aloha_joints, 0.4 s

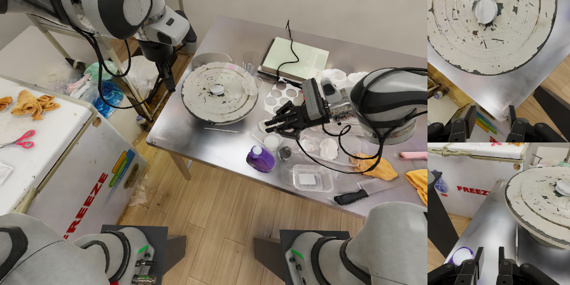R joints 79 -48 -92 -156 7 146 -103, 391 -163 146, 0 81 -59, 100 -2 -2, 23. L joints -28 -8 12 -129 2 122 49, 480 164 251, 1 -1 -100, -92 -39 0, 47. Camera 74 9 701, 42 2 -91, 3 -100 -1
[-0.490, -0.135, 0.207, -2.258, 0.040, 2.129, 0.859, 0.52, 1.371, -0.846, -1.600, -2.722, 0.117, 2.550, -1.803, 0.26]

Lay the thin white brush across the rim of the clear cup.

[-0.378, -0.499, 0.274, -2.501, 0.171, 2.024, 0.986, 0.52, 1.716, -0.912, -1.863, -2.615, 0.088, 2.640, -1.915, 0.26]
